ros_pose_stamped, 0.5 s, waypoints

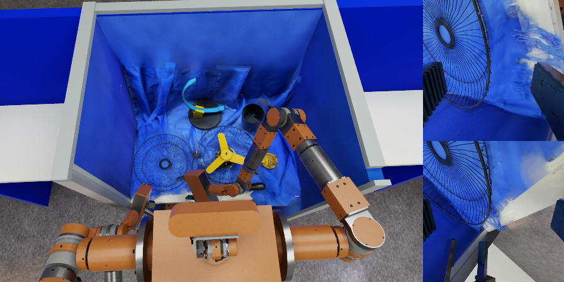R 249 111 79, 21 67 -71, -73 -37 -57, 88. L 232 271 82, 59 -8 -80, -72 39 -57, 62. Camera -2 7 1238, 37 -2 -93, -5 -100 0
right_pose: {position: {x: 0.2488, y: 0.1115, z: 0.0792}, orientation: {x: -0.826, y: 0.415, z: 0.060, w: 0.377}}
right_gripper: {position: 0.0880}
left_pose: {position: {x: 0.2319, y: 0.2713, z: 0.0816}, orientation: {x: -0.515, y: 0.798, z: -0.204, w: 0.238}}
left_gripper: {position: 0.0624}

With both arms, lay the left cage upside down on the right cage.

right_pose: {position: {x: 0.2579, y: 0.1226, z: 0.0657}, orientation: {x: -0.825, y: 0.416, z: 0.061, w: 0.378}}
right_gripper: {position: 0.0387}
left_pose: {position: {x: 0.2453, y: 0.2739, z: 0.0726}, orientation: {x: -0.514, y: 0.798, z: -0.203, w: 0.239}}
left_gripper: {position: 0.0356}
